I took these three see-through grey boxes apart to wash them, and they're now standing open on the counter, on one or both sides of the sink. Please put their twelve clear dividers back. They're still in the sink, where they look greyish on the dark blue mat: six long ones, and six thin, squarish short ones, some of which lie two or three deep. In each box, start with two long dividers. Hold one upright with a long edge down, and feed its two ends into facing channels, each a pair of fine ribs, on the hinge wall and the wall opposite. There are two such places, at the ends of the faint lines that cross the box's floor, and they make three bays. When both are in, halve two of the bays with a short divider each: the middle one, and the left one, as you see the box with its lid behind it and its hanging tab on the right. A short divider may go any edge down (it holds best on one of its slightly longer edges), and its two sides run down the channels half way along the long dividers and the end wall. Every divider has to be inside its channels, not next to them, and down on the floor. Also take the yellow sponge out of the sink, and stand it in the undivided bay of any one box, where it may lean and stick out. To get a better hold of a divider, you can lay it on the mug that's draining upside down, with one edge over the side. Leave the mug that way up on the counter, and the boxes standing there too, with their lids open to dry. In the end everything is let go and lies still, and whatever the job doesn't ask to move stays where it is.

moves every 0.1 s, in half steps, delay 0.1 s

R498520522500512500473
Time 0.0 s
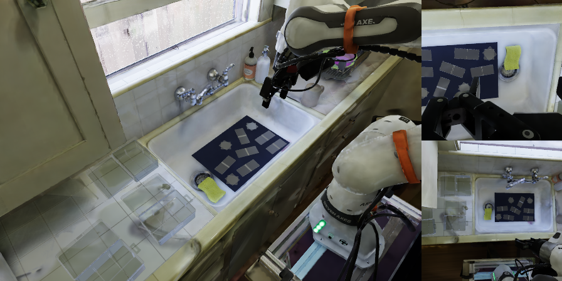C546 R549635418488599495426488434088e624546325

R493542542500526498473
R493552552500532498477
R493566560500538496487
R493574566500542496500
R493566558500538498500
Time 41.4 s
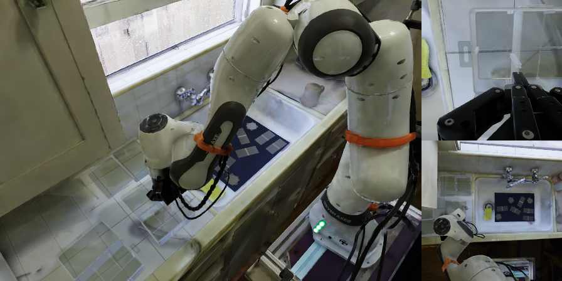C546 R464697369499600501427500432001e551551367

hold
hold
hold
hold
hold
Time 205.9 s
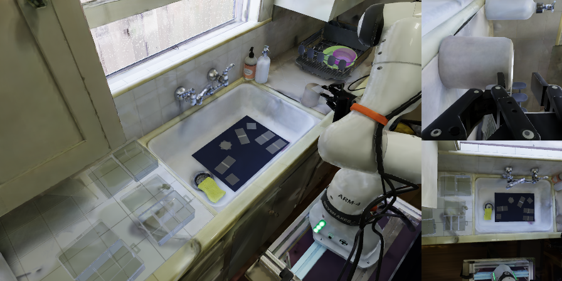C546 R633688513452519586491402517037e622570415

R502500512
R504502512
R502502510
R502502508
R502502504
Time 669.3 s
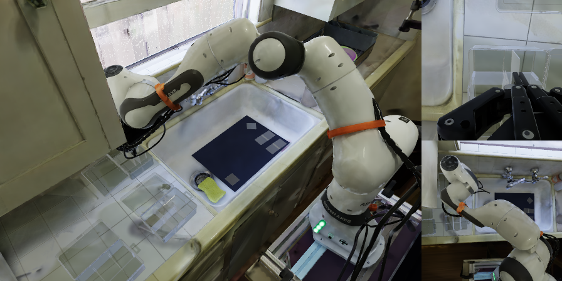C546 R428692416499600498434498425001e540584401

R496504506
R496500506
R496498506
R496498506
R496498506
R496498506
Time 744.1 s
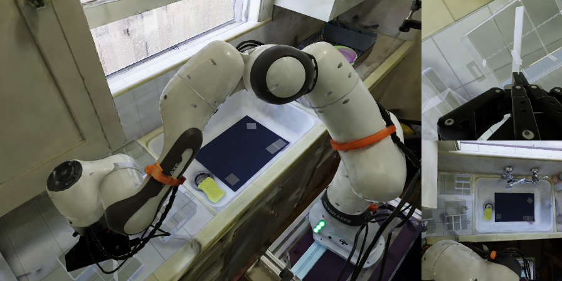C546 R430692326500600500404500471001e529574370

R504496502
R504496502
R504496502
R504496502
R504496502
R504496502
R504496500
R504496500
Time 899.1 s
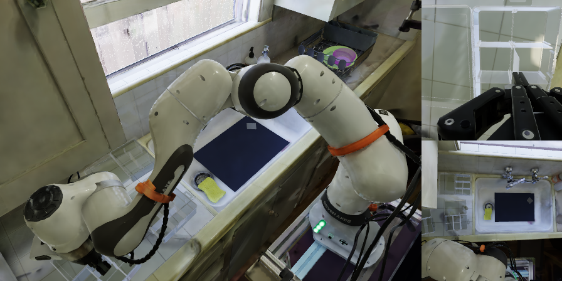C546 R424693315498600503581503442001e523584366

R498508496
R498506496
R498506496
R498506496
R498504496
R498504496
R498504498
R498502498
R496502498
R496500498
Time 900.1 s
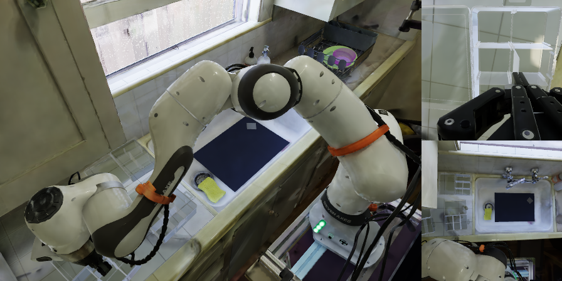C546 R424694315499600503581503442001e523584366

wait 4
R498502502
R498504502
hold
hold
hold
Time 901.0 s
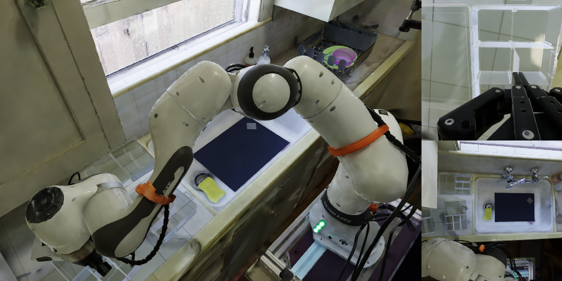C546 R424694315498600503581503442001e523584366

hold
hold
hold
R498502500
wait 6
R500502500
R500504500
hold
hold
hold
hold
hold
R500502500
R500504502
hold
hold
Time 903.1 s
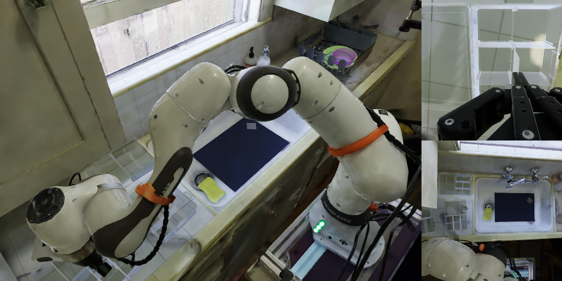C546 R424695315498600502581503442001e523585366

hold
hold
hold
hold
R500504502
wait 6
R502500498
R502502498
R502504498
R502506498
R502506500
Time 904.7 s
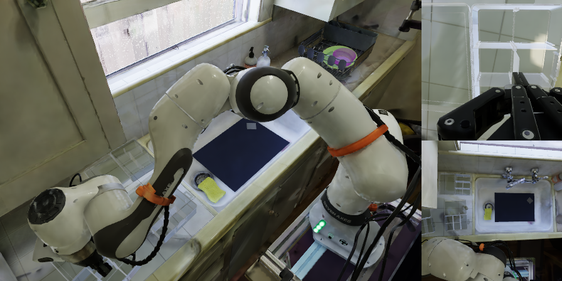C546 R424696315498600502581503442001e523585366

hold
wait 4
R502504500
R502510500
R502514500
R502518500
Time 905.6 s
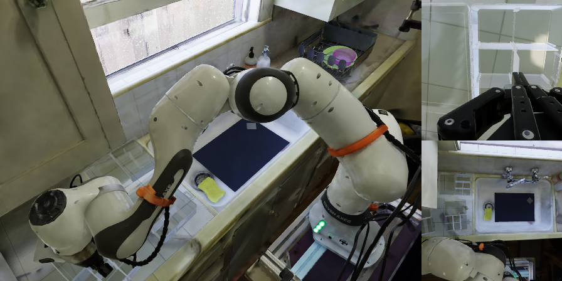C546 R424697315498600503582503442001e522586366

R502520498
R500520498
R500518498
R500518498
R498516498
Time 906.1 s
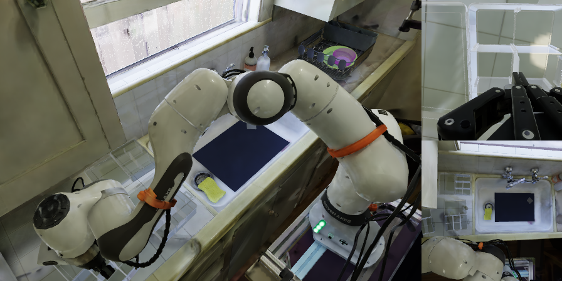C546 R424701315498600503582503443001e522588366

R498516498
R498518498
R496518500
R496514500
R496508498
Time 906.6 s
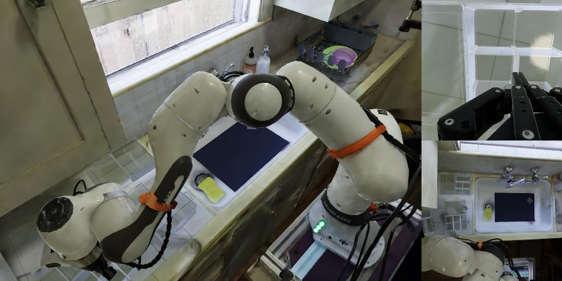C546 R424704315498600503582503443001e521589366

R496502498
R494500498
R494498498
R494498498
R496500498
R496500500
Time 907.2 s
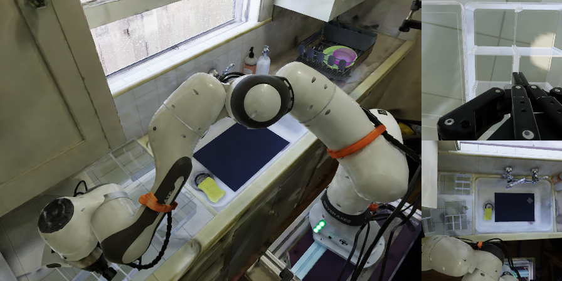C546 R424704315498600503582503442001e521589366

hold
hold
hold
hold
hold
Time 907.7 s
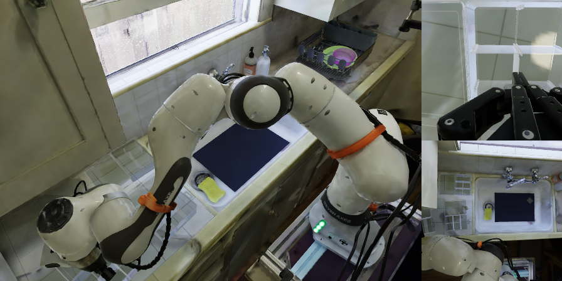C546 R424705315498600502581503442001e521590366

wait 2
R504500500500502500499
R504500500500504500499
R504500502
R504500502
R504500502
R504500502
R504500502
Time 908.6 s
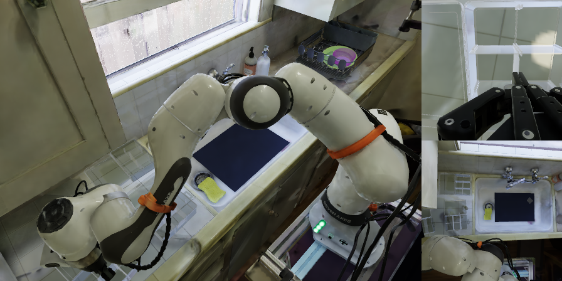C546 R424705315498600502580503440001e521590366

R504500502
R504500500
R504500500
hold
hold
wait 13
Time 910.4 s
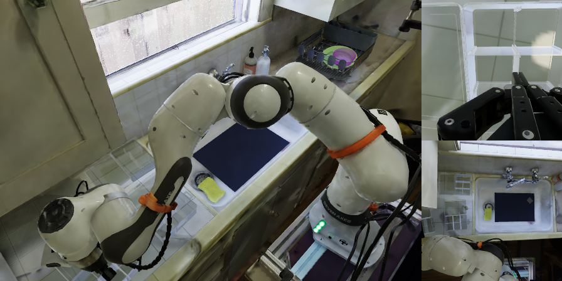C546 R424705315498600503580503440001e521589366

hold
R500504500
R498506500
R498510500
R498512500
R498510498
R498508496
R498506496
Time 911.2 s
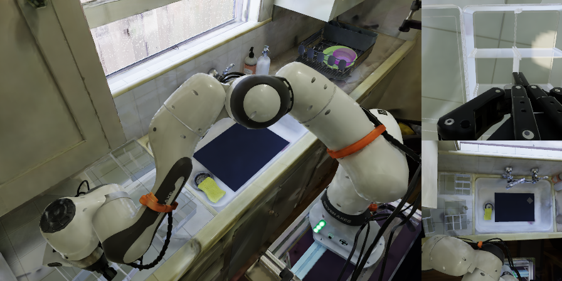C546 R424705316498600503580503440001e521590366

R496506496
R496506496
R496506496
R496506496
R496506496
R496506496
R496506496
R498506496
R498506496
R498506496500500498517
R498506496500500498517
R498504498500500498515
R496498502
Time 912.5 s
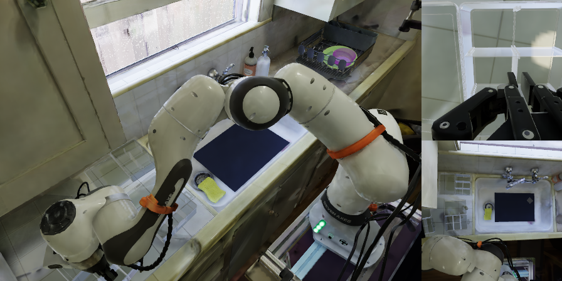C546 R425707315498600502580503440016e521590366

R494492506
R496488506
R500490506
R504494504
R508496504
